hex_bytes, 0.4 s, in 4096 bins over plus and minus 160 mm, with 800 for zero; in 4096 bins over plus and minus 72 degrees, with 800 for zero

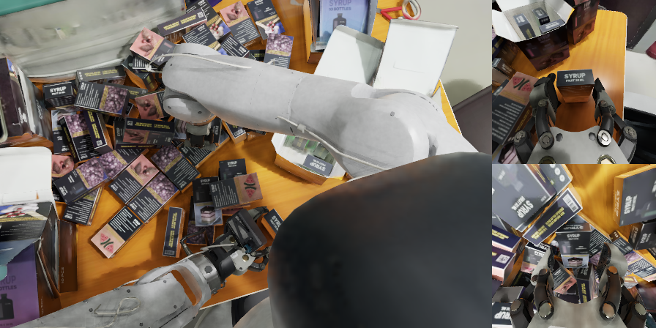R -81 955 271, 0 100 0, -15 0 -99, 72. L 51 947 78, 77 35 54, 58 0 -82, 56. Camera 1022, 0 98 20, 100 0 0

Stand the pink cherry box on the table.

7F97FA8018007FF7FF67480080080080480780862C
